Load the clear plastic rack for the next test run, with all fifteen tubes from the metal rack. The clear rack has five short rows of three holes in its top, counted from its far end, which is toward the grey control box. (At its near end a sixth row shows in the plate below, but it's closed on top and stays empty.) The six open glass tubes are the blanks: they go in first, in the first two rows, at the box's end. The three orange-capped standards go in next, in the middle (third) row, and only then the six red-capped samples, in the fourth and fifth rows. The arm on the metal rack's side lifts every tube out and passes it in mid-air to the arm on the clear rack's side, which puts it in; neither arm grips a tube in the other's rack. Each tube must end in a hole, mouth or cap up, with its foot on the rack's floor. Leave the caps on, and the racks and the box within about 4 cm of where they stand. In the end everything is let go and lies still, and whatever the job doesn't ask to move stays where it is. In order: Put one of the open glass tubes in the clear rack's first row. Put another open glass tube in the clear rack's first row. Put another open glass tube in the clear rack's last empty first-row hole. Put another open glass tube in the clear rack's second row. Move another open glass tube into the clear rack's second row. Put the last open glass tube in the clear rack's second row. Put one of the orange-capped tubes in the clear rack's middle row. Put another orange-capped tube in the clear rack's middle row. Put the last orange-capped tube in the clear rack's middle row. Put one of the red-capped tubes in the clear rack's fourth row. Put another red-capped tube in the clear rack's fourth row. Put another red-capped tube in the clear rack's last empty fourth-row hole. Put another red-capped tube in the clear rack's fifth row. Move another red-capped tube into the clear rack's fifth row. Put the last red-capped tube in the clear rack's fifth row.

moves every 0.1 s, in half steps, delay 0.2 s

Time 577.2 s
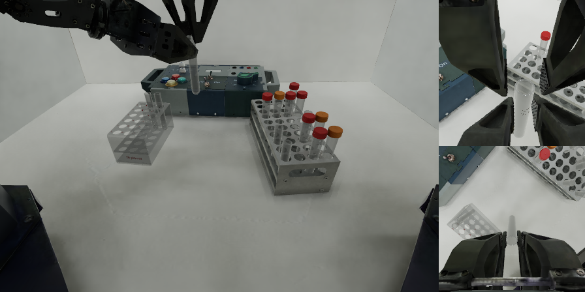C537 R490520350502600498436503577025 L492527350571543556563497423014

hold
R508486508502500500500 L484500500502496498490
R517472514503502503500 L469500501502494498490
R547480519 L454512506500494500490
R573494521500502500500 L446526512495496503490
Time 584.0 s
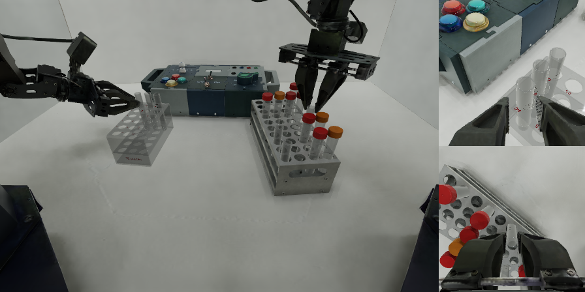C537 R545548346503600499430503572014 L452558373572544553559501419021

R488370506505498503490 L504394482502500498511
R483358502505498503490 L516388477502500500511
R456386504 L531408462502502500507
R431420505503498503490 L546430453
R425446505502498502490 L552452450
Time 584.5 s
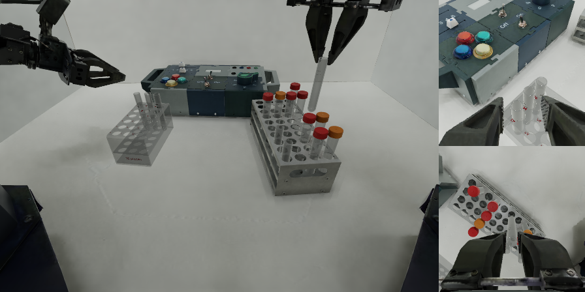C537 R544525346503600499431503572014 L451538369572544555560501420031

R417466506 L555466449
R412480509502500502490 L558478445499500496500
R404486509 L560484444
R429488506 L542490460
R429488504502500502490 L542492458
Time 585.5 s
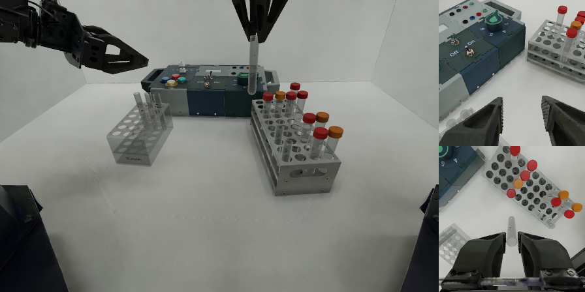C537 R513520348503600498433503574014 L472529349573543554559502419031

R418484508 L538494458497496495500
R432484503 L530496466
R442484503 L522498483
R450484503503500503490 L520502492496496499500
R452484501 L521502497
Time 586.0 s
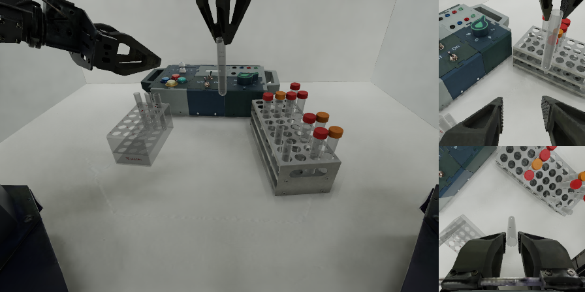C537 R500521350504600498434504575014 L478527343571542556562501421031

R459484501502500502490 L519500496
R463482500 L515500499
R467482499 L514498501498498498500
R468482497503500505490 L513500505
R468482497 L515502507
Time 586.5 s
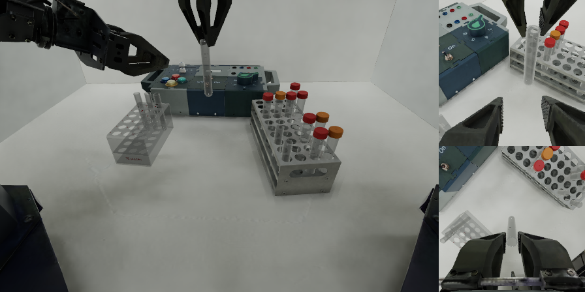C537 R495522351504600497435505576014 L481527342570542557563500423031

R468484497503502503490 L514502509498500500500
R472482496 L514502509
R479480495 L511498507
R484480496 L507496506
R486480497 L507494504
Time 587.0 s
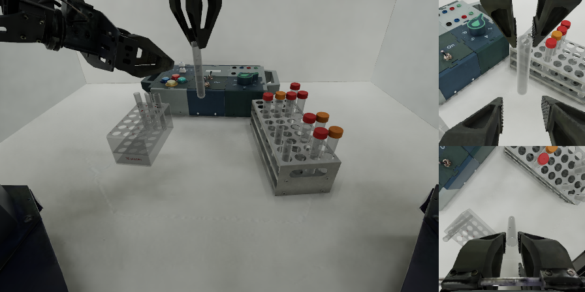C537 R492522351505600497437505577014 L482529343570544557564499423031

R486480499 L508496502
R486480497 L507496504
R488484497 L506496501
R494488499 L504496501
R498490500
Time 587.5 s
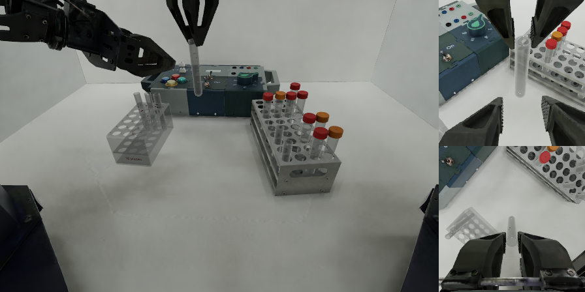C537 R490521350504600498436504577014 L482528344570543557564499423031

R500492500
R498492500
R500494500
R500494500
R500496500
R500496500
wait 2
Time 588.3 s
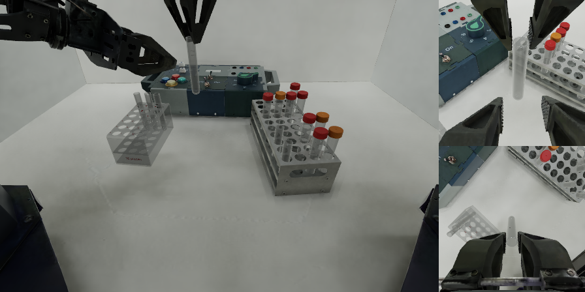C537 R490520350503600499436503577014 L483528344570543557563499423031

hold
L509500506500500498500
L515498514501498496500
L535496526501500494500
L548496533
L543496535
L532498530
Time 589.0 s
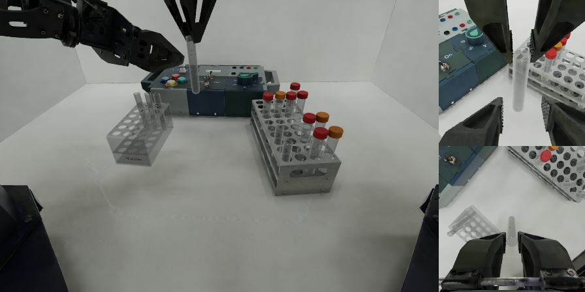C537 R490520350503600499436503577014 L488527347571541557563498422031

L514500520500498500476
L504502509500498500476
L502502502500498500487
L502502500500500500494
L500502500500500500494
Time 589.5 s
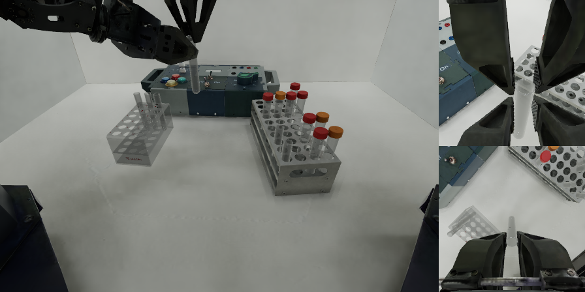C537 R490520350504600499436503577014 L492527351571540557564497423014

L500502500500500500494
R498500500500500502514
R498500498500500502512
R500500498500500502509
hold
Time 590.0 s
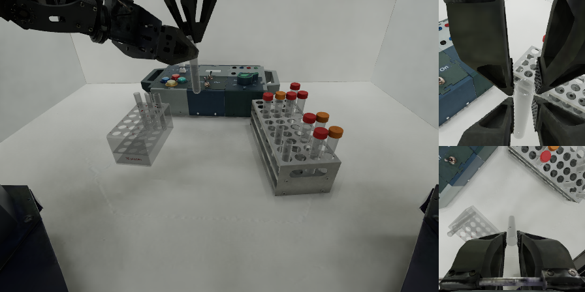C537 R490520350503600499436503577024 L492527351571540557564497423014

R504504499
R504504501
R513492507 L486500499500498500490
R521478515502502500500 L472498498502494500490
R547484509 L455508506500494502490
R572496500500504500500 L446522510495496503490
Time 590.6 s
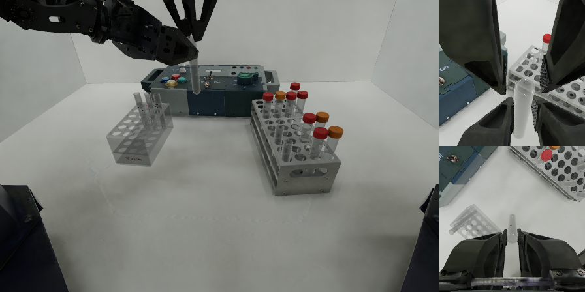C537 R490518350502600499435502576025 L491527351571540558564498423014

R562508498 L455522510495498503490
R559518485498502498505 L460518515
R562528471498500498505 L463512520
R572532463 L456508531498502502490
R557526476 L469500530
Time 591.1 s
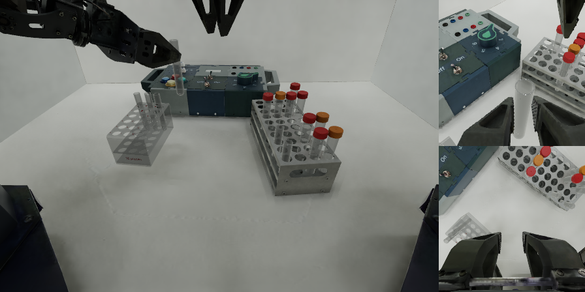C537 R502518347501600500436501577029 L483529354570542558564498423014

R557530476 L467502529
R564532470 L463506528500504500490
R574536464 L453506536
R557530474 L462504530500502500490
R553542475 L469510526498504500490
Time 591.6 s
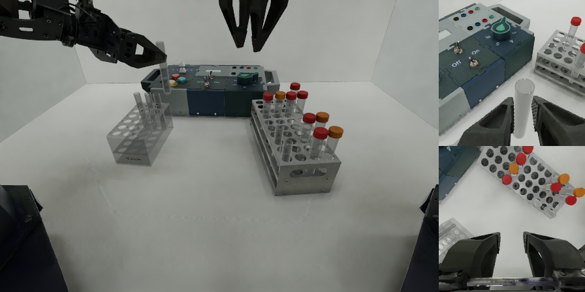C537 R516523340501600500436500577029 L474531362571542556562499422014

R556556472 L470516524498506500490
R558560470 L467516527
R546548480 L475512521500502500490
R530548486495500495500 L485514511
R521552490495500495500 L493518505
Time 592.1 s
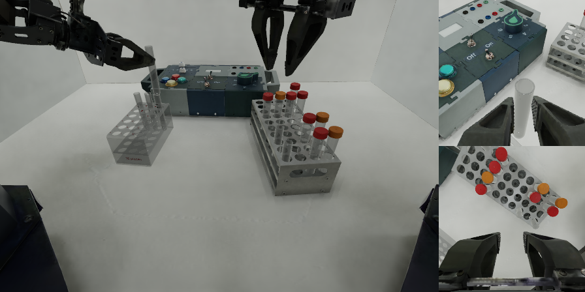C537 R525531334501600501436500577029 L469535366573543553559498420014

R516554493495500495500 L493518505
R515552495495502495500 L493516503
R513548495493502494500 L493512503
R515544495494500492500 L493510505
R513536495494500492500 L493504503
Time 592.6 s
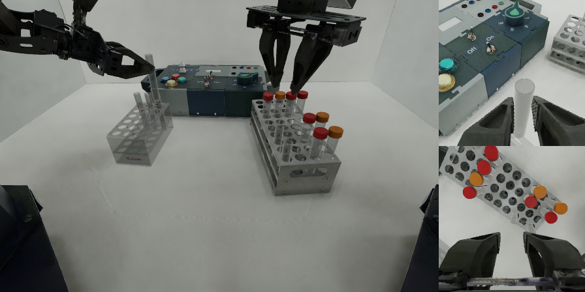C537 R527536333500600501436499577029 L468538366573543552558499419014

R511536496495502495500 L494506501
R509536498495502495500 L494506501
R509538498495502495500 L494510501
R511536498493502494500 L494510501
R511530496493502494500 L494504501
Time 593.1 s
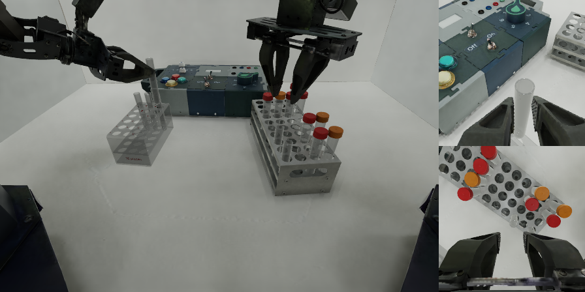C537 R527540334500600501436499577029 L468540367573543552558499419014

R511526496495502495500 L494500501
R511524496495500495500 L494498501
R511522496495502495500 L494498501
R512520494493502494500 L494498501
R512520494493502494500 L494500499
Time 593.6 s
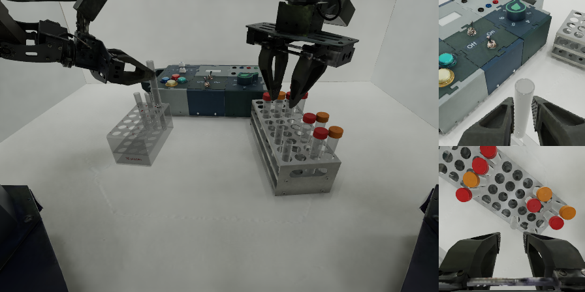C537 R527541334500600501436499577029 L468541367573543553559498419014

R509516496495500495500
R505510497
R502504498
hold
hold
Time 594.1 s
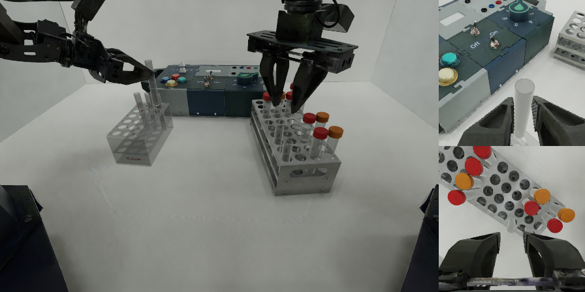C537 R528543333502600499436502577029 L468541367573543553559498420014

hold
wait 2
R500504500 L500504498
R498510500 L498512498502502500490
R496520499 L497530497
R494526499 L497548497
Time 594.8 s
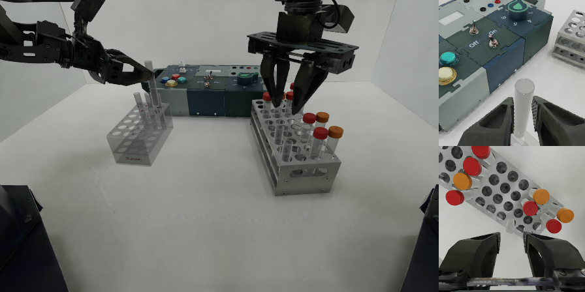C537 R528545333503600498436503577029 L467542367573542553559500419014

R494530499 L498560502500498500490
R494532501 L499564506
R494530499 L499566504
R496528499 L502564502
R496522499 L501548504
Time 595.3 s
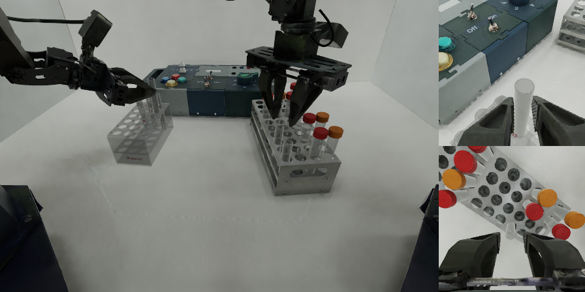C537 R528551333503600498436503577029 L467553367573543553559501419014

R498518500 L501534506
R498508502502502502479 L501520504500500498514
R498504500500502500479 L503508505500502498508
R498500500500502500488 L501504504500502500505
R498500500500502500494 L501502506
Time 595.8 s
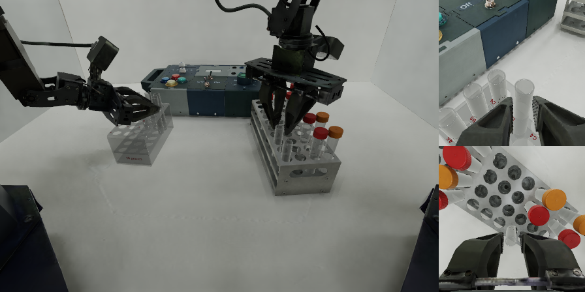C537 R528554333503600499436503576014 L467560367573542554559500419022

R498500502500502500494 L499502504
R498500502500502500494 L501502504
R491482504503502503490 L490496498500498500500
R486464509505500505490 L479490493
R486436509505500505490 L471480483
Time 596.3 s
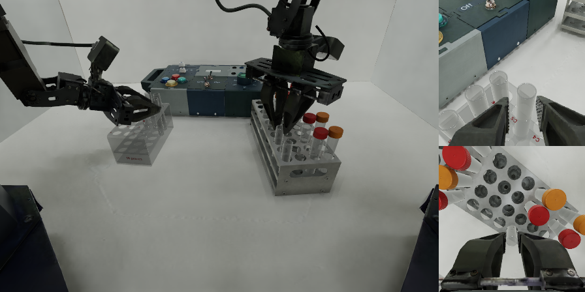C537 R528554333503600498436504577014 L466560367573542554559501419022

R486416509505498505490 L472470471
R488398508505498505490 L482444473
R488390506505498505490 L490424479
R487374501505496505490 L503406476502502500511
R486362499505496505490 L513398472502504500511
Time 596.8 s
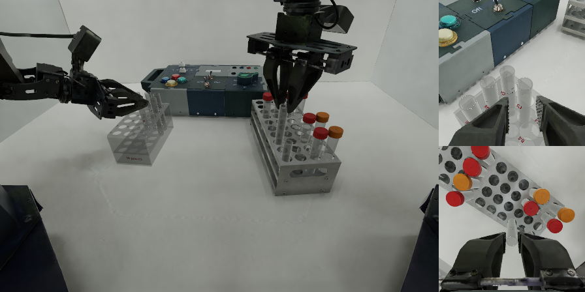C537 R528537334503600498437503578014 L461549364573542555560500420023

R465386508503496505490 L525414461500502502507
R445418518 L538432451
R438444521502496502490 L545450449
R429468525 L545468445
R419482531 L546480443
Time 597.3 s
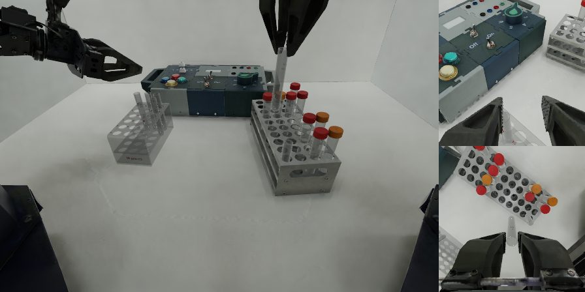C537 R522520336503600498436503577014 L466533357572542555560501420031

R412490533 L549486439
R435488522 L535492457
R435486524503498505490 L532494460
R428486529 L530496460497496497500
R423488530 L533494456
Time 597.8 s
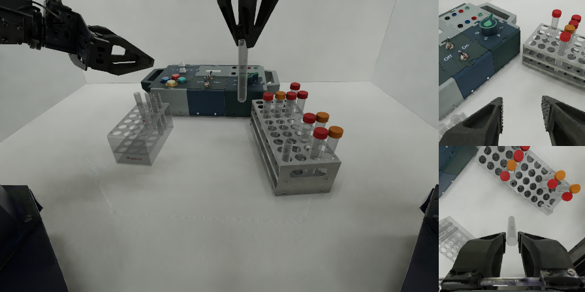C537 R507520342504600498436504577014 L474528347572541555560502420031

R436486520503498505490 L526498465
R447486517 L521500480496496499500
R454484514 L520504492496496501500
R456486513 L519506496494496501500
R459484509 L516504500
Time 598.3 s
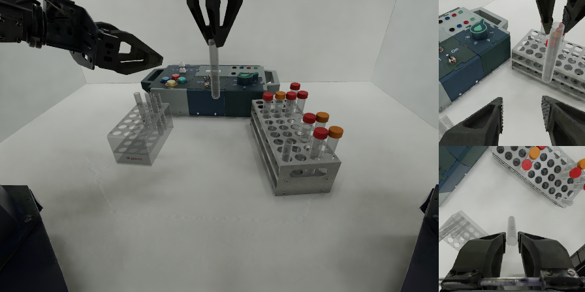C537 R497521347504600497437504577014 L479526342571541557562500422031

R464484506 L515502499
R470482505 L512498501
R472482504 L513502505
R472484504503498503490 L512504509500500500500
R470484503 L514506509
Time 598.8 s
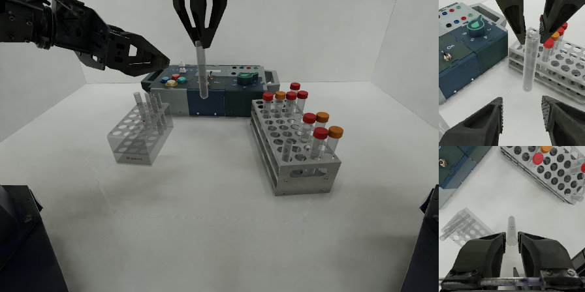C537 R493522349504600497437505577014 L481527342570542557563499423031

R475482502 L513504507498500502500
R479482501 L511502505
R484478498 L508502502
R488478499 L507498504
R488480499 L507498504
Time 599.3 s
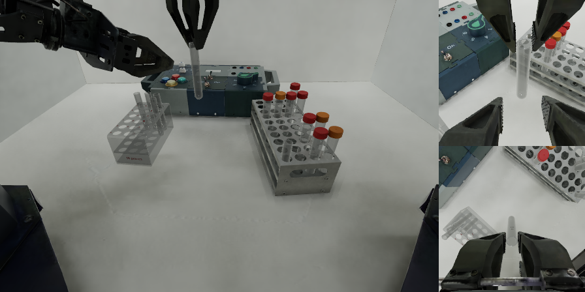C537 R491523350505600497437505577014 L482528343570543558564499423031

R488480499 L508500502
R488480499 L506500501
R494484499
R498488500
R500492500
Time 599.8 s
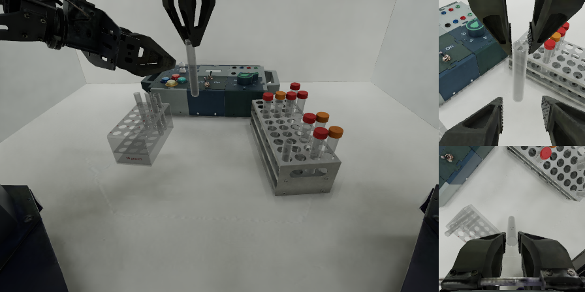C537 R489521349504600498436504577014 L483528343570543557564499423031

R500492500
R498492500
hold
hold
hold
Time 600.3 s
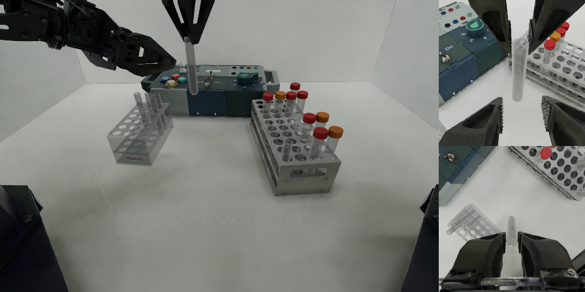C537 R489520349503600499436503577014 L483528343570543557564499423031

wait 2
L508498508
L515498516500498498500
L533498524
L546496531500502498500
L542498530
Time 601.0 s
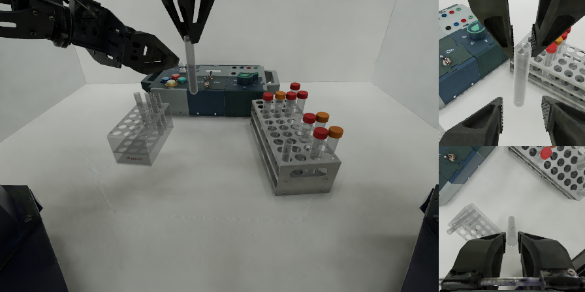C537 R489520349503600499436503577014 L485528346570542558564499423031

L533496528
L517498516500498498476
L509498506500498500476
L502498500500500500486
L502498500500500500494
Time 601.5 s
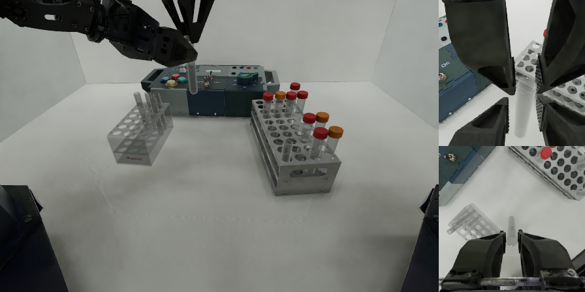C537 R489520350503600499436502577014 L491527350570542557564499423014

L500498500500500500494
L500500500500500500494
R500502500498500500514
R500502500498500500511
R500500500498500500508
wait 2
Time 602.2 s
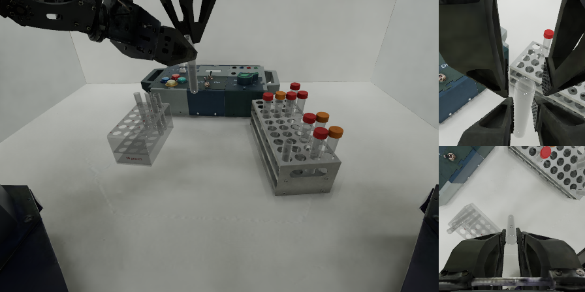C537 R489520349503600498436503577024 L492527351570542557564499423014

hold
R510490510502500500500 L488498497500496498490
R519478517502502502500 L474498496500494498490
R542480505 L459502501
R563488494502502500500 L445514508
R573508469 L444516520
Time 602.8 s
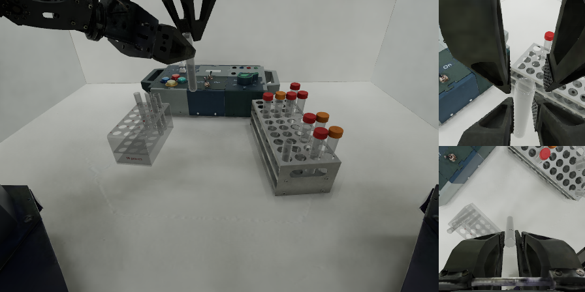C537 R491518350502600499436502577024 L489526351570541558564499423014

R572522455 L447518525497500503490
R569528448 L453518526
R568528446498500498506 L452512532498502502490
R568530444498500498506 L451508534
R569532442 L447510535498504500490
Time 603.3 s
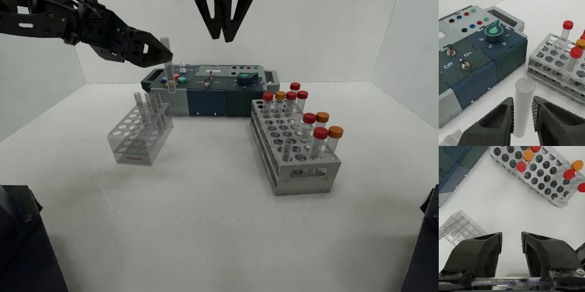C537 R505519342501600500436501577026 L479529356570543558564499423014

R548526460 L464506523
R548528460 L464506523
R556534451 L462506524500504500490
R566536443 L449508534
R548530460 L462504524
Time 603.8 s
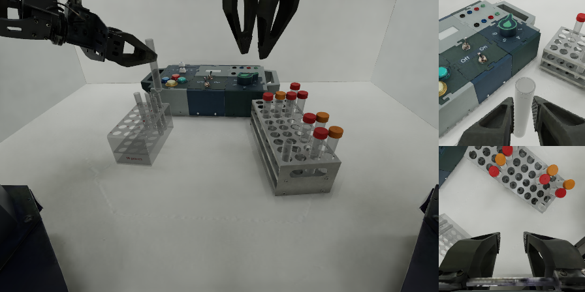C537 R517523331501600500436500577030 L469531363572543555561499421014

R543542463 L471512518500502500490
R546556461 L476518517500504500490
R546562459 L470520522500504500490
R536548469 L476512515
R525546479495500495500 L486514507
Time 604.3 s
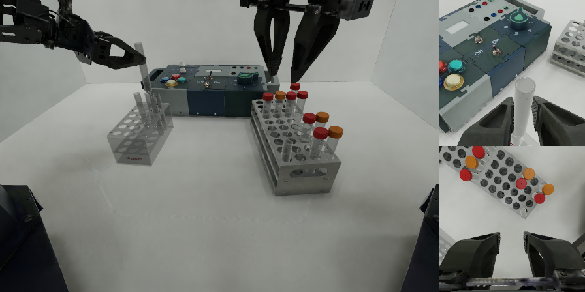C537 R525530324500600500436500577030 L463534367573543553559498420014

R518550486495500495500 L491518502
R517552488495500493500 L496520501
R517550488495500493500 L494516501
R517546489494502492500 L494514499
R515542489494500492500 L494512499
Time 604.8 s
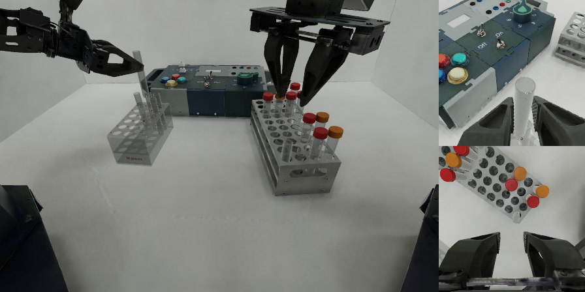C537 R527536323500600501436499577030 L463538368574543552558499419014

R515536489494502492500 L495510497
R514534491495502493500 L492510498
R514536493495502493500 L492510498
R514538493495502495500 L494510499
R514534493495502495500 L494508501
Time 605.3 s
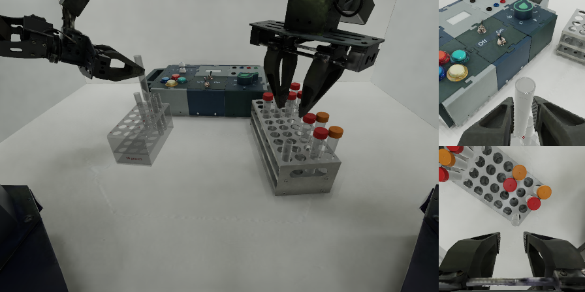C537 R526539323500600501436499577030 L463540368574543552558499419014

R514528491495502493500 L494504499
R514524491494502492500 L496500499
R517522489494500492500 L494500499
R515522489494500492500 L494500499
R514520491495500493500 L496500499
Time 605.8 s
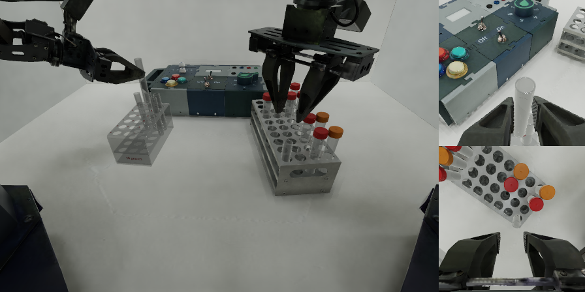C537 R526541323500600501436499577030 L463541368573543552559498419014

R512516492495500495500 L496500499
R509510496 L497502497
R505506497
L499502496
hold
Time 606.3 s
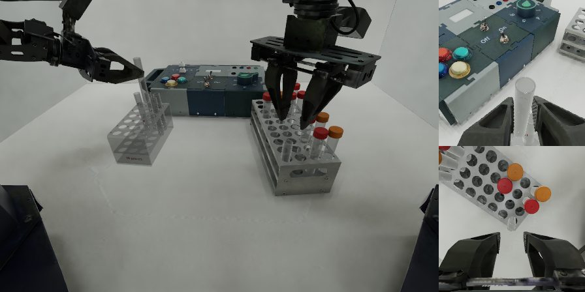C537 R528544321503600498436503577030 L462541368573543553559499420014

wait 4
R500504500 L500506498
R500508502 L498514498
R500518500 L498530498498500502490
R500526500 L498540498
R500532500 L498554498
